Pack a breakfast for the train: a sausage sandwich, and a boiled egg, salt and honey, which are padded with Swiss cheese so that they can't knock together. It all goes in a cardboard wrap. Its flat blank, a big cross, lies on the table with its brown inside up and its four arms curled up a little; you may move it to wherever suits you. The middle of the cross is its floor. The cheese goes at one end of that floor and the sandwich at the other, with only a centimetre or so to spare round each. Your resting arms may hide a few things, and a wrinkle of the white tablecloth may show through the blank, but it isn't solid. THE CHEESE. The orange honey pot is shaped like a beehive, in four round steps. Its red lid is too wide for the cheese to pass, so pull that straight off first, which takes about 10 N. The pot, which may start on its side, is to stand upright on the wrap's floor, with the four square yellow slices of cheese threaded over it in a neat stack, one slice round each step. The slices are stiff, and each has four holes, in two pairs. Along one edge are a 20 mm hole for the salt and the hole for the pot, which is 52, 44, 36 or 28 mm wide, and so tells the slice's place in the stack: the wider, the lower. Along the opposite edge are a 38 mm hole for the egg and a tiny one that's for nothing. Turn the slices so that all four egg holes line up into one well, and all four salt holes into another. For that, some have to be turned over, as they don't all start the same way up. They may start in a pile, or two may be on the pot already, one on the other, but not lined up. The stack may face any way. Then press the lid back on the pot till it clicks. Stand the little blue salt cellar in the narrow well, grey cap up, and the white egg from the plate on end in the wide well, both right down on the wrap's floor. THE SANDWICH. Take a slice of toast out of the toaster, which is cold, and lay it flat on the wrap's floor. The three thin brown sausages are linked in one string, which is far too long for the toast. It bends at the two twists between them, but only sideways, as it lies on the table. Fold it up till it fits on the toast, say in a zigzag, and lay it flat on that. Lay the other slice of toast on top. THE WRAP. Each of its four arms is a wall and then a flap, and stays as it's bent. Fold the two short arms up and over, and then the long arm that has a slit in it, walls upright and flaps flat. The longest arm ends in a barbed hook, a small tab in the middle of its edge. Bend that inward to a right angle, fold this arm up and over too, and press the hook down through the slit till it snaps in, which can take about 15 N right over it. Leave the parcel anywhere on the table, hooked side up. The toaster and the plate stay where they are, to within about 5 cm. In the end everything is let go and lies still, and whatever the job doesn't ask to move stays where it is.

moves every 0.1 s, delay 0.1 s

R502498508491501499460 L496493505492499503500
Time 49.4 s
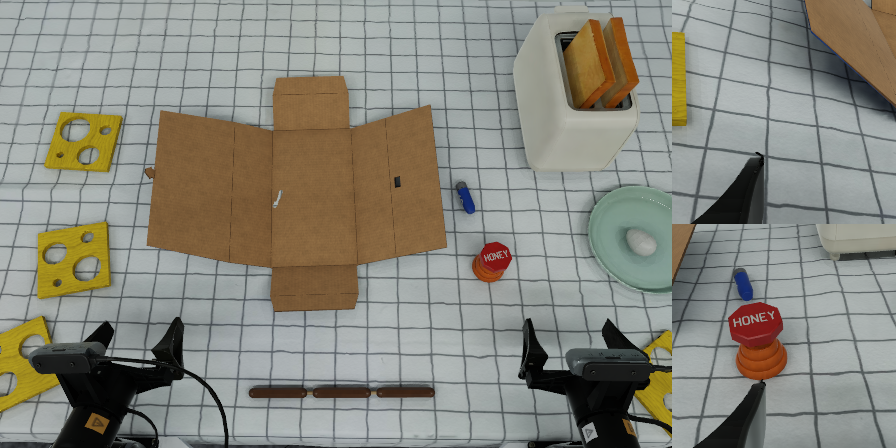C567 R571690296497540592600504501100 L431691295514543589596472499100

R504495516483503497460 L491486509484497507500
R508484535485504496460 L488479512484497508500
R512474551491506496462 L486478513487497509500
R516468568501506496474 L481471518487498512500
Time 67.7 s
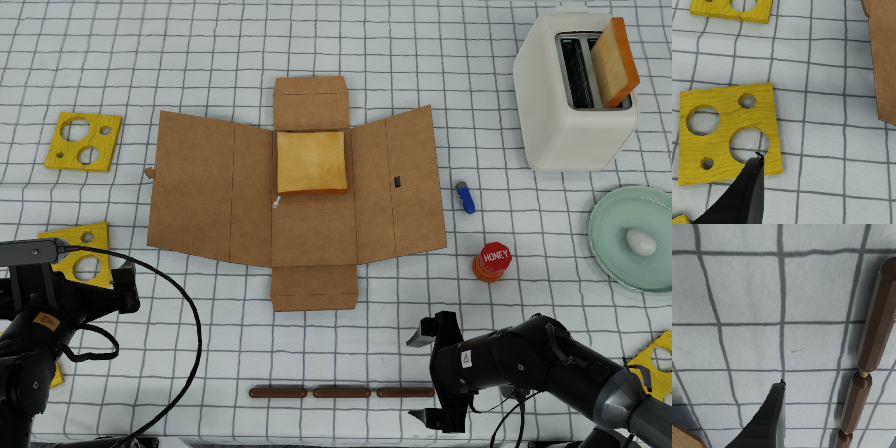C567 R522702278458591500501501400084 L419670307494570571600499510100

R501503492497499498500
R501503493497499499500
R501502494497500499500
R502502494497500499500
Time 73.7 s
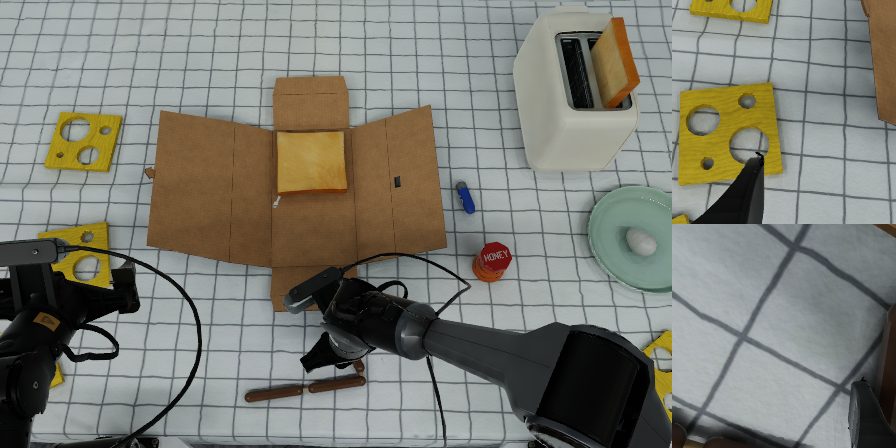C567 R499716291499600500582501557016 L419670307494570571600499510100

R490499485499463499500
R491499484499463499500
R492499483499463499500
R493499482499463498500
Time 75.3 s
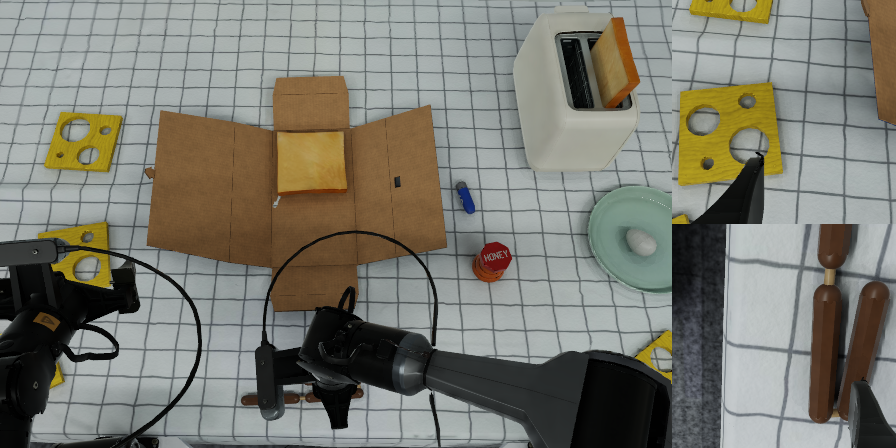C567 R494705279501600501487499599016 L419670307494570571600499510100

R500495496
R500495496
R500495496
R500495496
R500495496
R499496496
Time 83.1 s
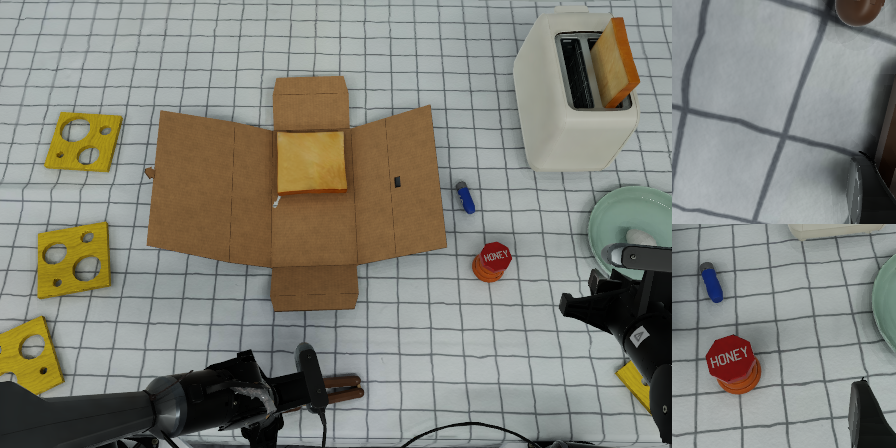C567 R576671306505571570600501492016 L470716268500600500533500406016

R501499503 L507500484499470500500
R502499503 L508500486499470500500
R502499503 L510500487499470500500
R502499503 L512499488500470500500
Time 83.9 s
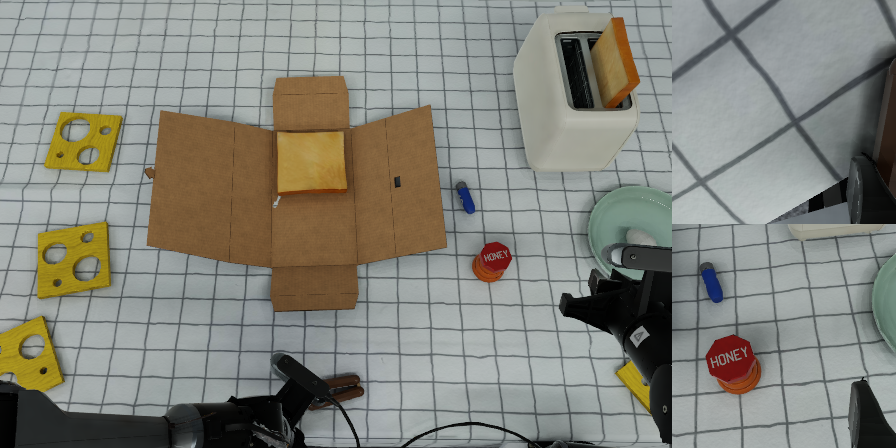C567 R576671306505571570600501492016 L476716259500600500584500446016

R501499503 L517499494499470500500
R501499503 L518499494499470500500
R501499503 L518499496499470500500
R502499503 L518499496499470500500
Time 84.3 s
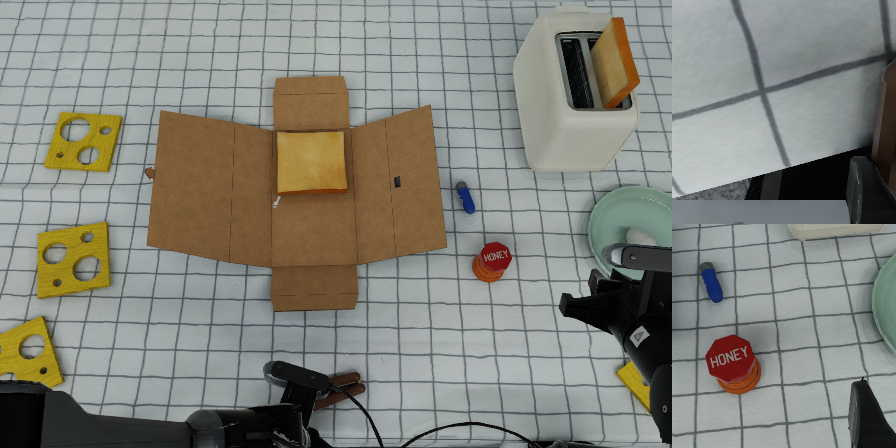C567 R576671306505571570600501492016 L482716258501600500597499476016

R502499503 L518498498499470500500
R502499503 L517498499499470501500
R502499503 L515498500499470501500
R502499503 L513498500499470501500
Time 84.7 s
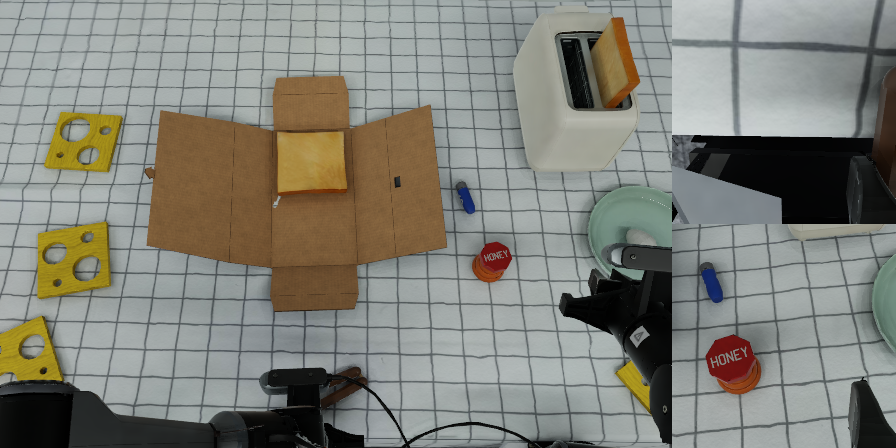C567 R576671306505571570600501492016 L487716258502600500600498509016

R502499503 L512498501497471500500
R502499503 L512498503495471499500
R501499503 L511498504491472497500
R501499502 L510498505489472496500
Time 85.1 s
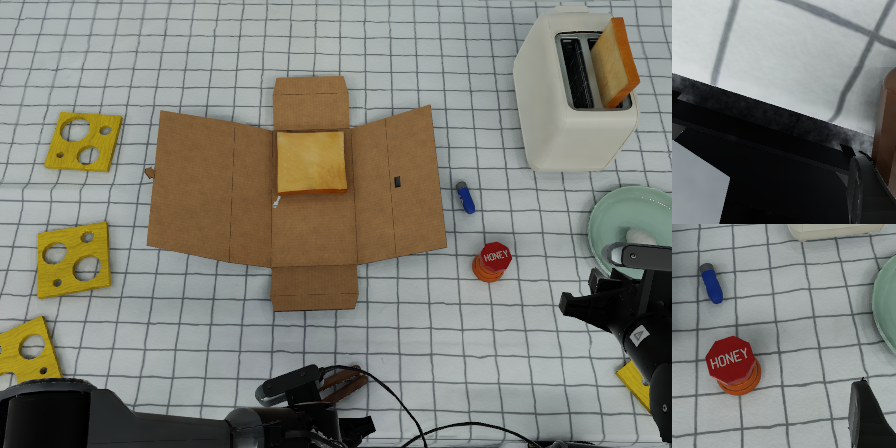C567 R576671307505571570600501492016 L491716258502600498592498539016

R501499502 L511497507488472493500
R502500502 L512497509489472492500
R502500502 L513498512490472490500
R501499502 L513497514491472489500
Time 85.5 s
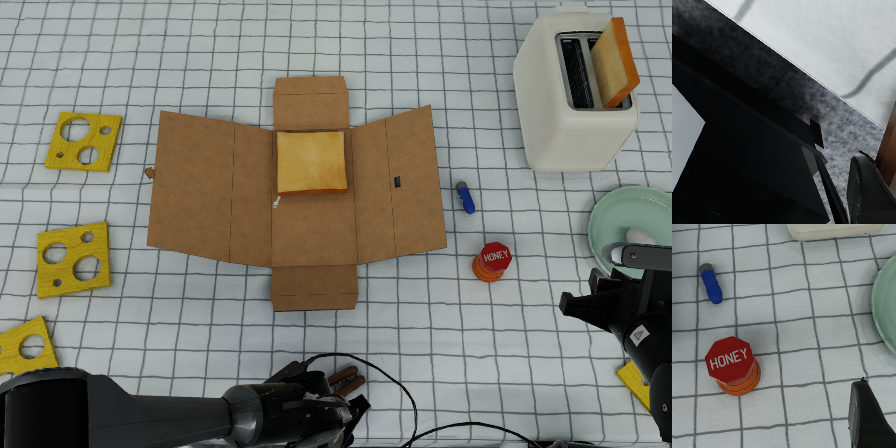C567 R577671307505571570600501492016 L493716258508599485577503564016

R501500502 L513497517493471487500
R501500502 L514497520495471486500
R501500502 L514497523497471485500
R501500502 L514497526498471485500
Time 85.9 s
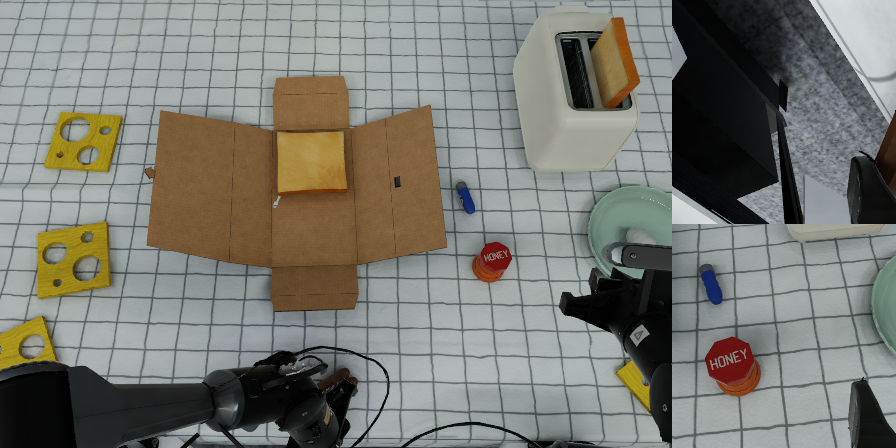C567 R577671307505571570600501492016 L494715258522595478556507583016

R501500502 L514497529500470484500
R501500502 L514497532502469484500
R501500502 L513497536504468486500
R502500502 L512497539506467488500
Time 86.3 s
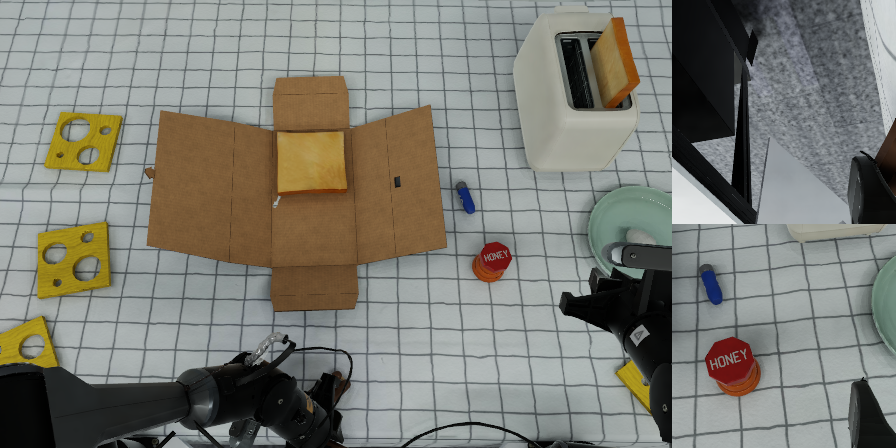C567 R577671307505571570600501492016 L495715258538590478531510594015

R502500502 L511485538508474491500
R501500502 L510473538510482492500
R501500502 L510462537510487491500
R501500502 L509455527507493490500
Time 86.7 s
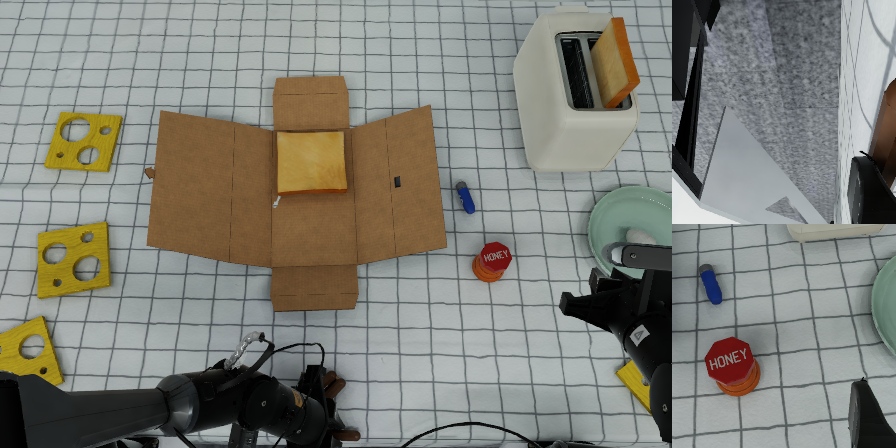C567 R577671307505571570600501492016 L497711264547588490510506599016

R501500502 L505468509501498494500
R501500502 L502483501499500497500
R501500502 L501492500
R501500502 L501494500
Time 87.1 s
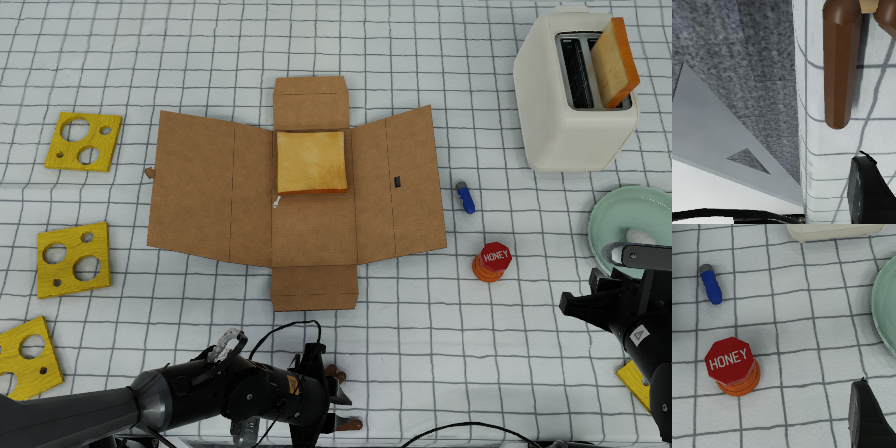C567 R577670307505571570600501492016 L498703269553585496506501600016

L501494500
L502494501
L502495500
L502495500
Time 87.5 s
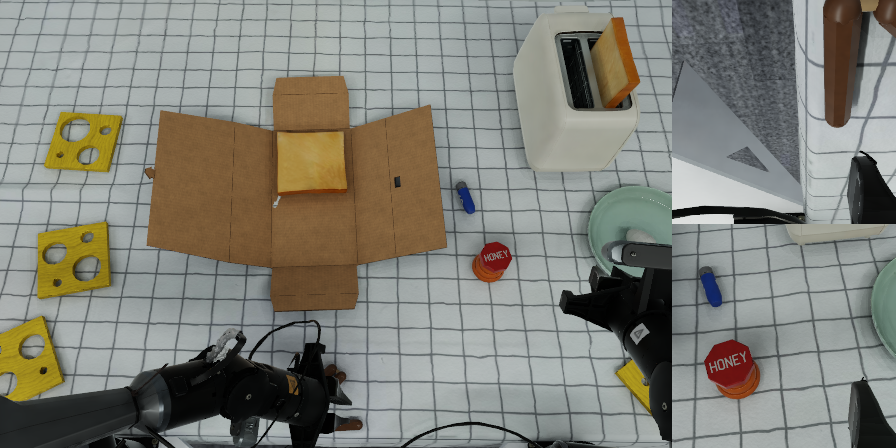C567 R577670307505571570600501492016 L498703269553585496506501600016

L502495501
L502495501
L502495500
L501495501
L501495501
L501495501506510499540
L500494501513521500540
L498493502523536501540
L497492503529545502540
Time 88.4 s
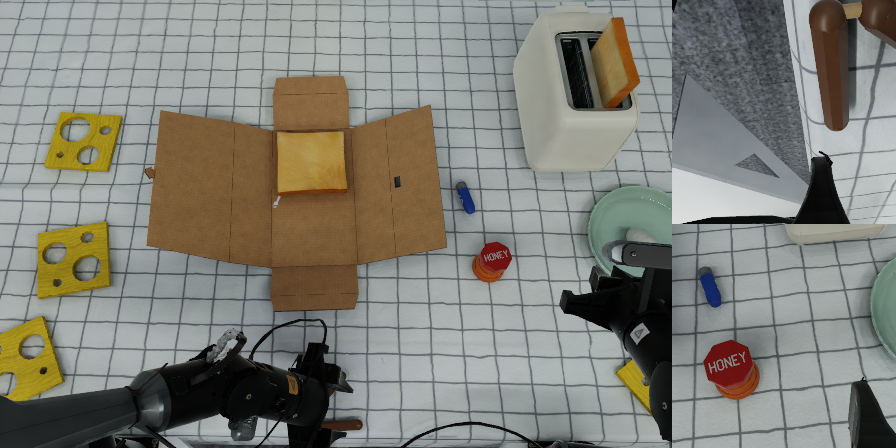C567 R577670307505571570600501492016 L498703269552585496518494598055

L496492503533551502537
L497492503533554503521
L497492502533555504506
L497492502533555504500
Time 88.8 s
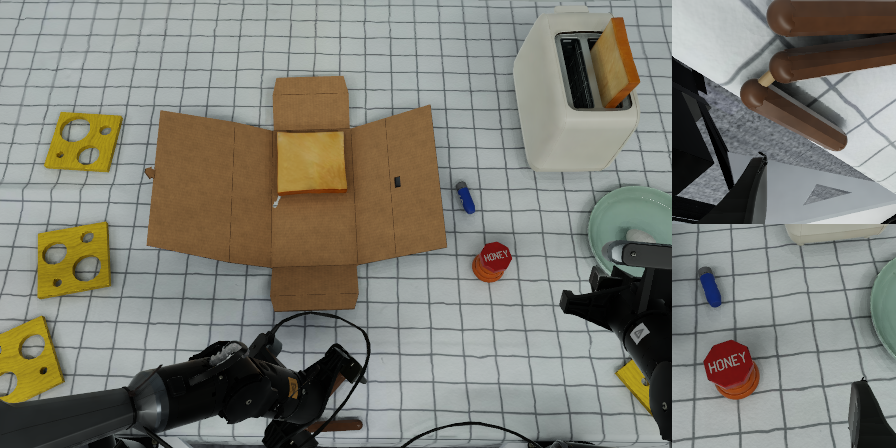C567 R577670307505571570600501492016 L496702270546589497571465561098

L497492502532556505500
L496492502532556505500
L496491503531556506500
L497492503531556507500
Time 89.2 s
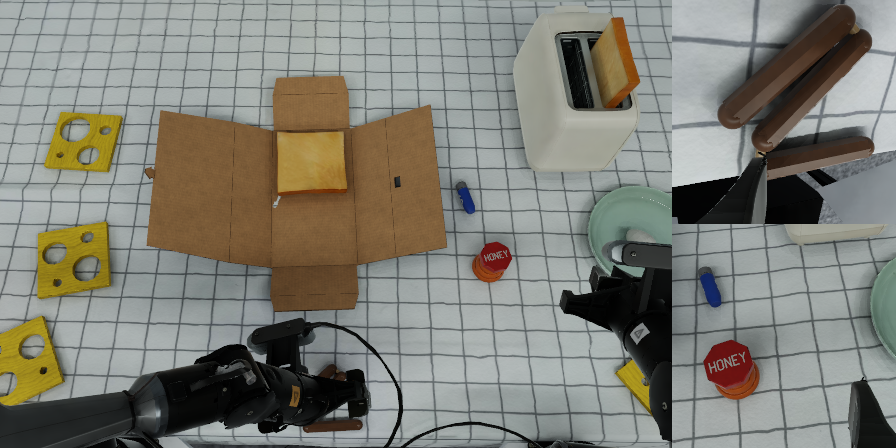C567 R577670307505571570600501492016 L494702270540592501592460496098

L497492503530556508500
L497492503530557508500
L497492504529556509500
L498493503528555509500
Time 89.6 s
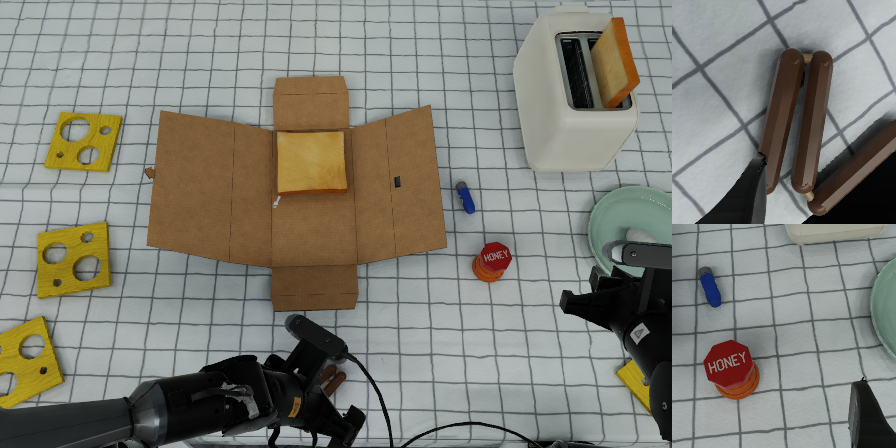C567 R577670307505571570600501492016 L492701271534594507571480433098

L499500503521541507500
L500506503515528504500
L500505502508514502500
L501504501504507501500
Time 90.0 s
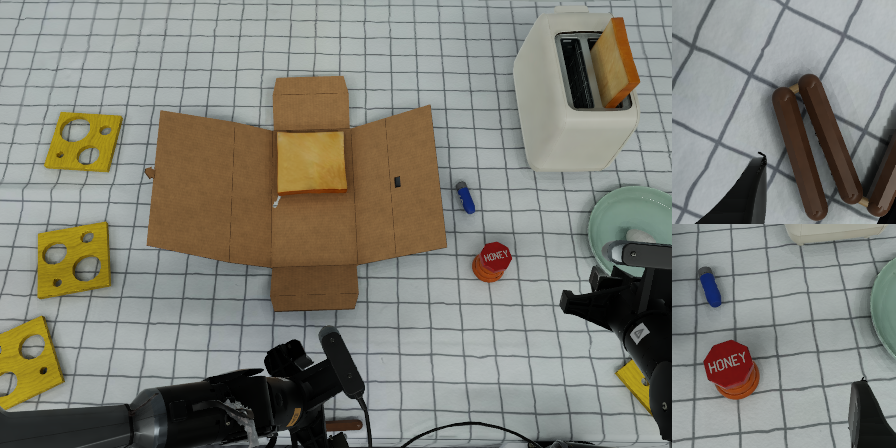C567 R577670307505571570600501492016 L491702272531594513542498409098

L502501500501503500500
L502500500
hold
hold
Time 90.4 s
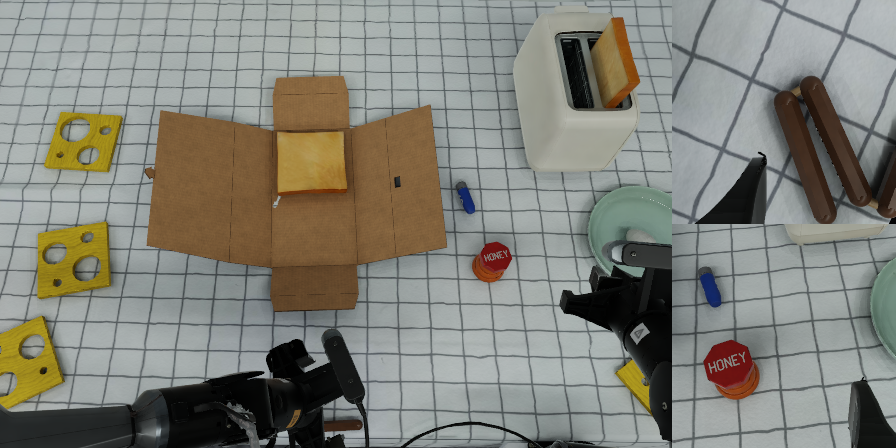C567 R577670307505571570600501492016 L491702272531594513540499408098

hold
L501511500
L501521499
L501527499
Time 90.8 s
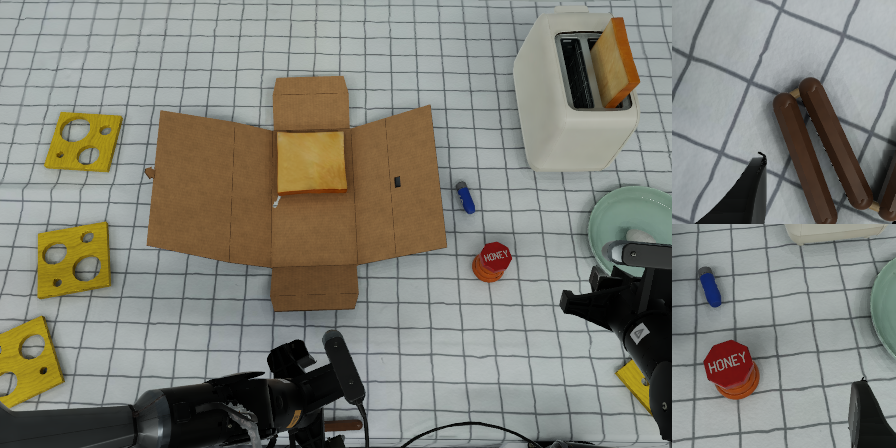C567 R577670307505571570600501492016 L491704272532594513539499408098

L501526499
L502522500
L502519501
L502511501
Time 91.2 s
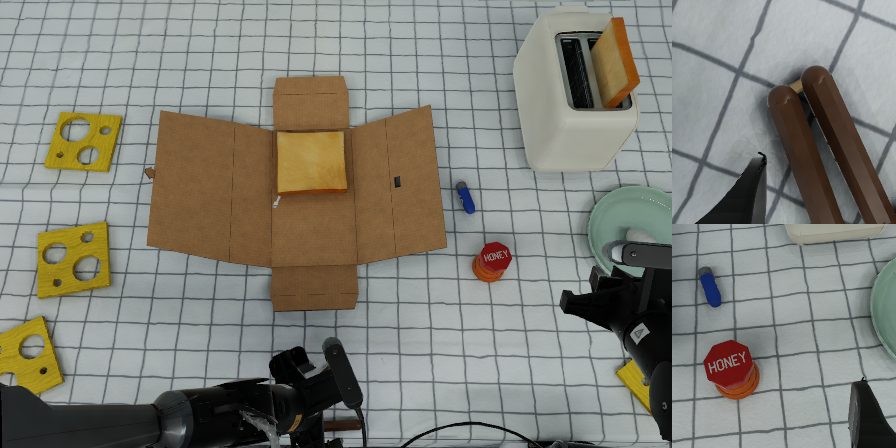C567 R577670307505571570600501492016 L491713271531594512539499408098

L502505500
hold
hold
hold
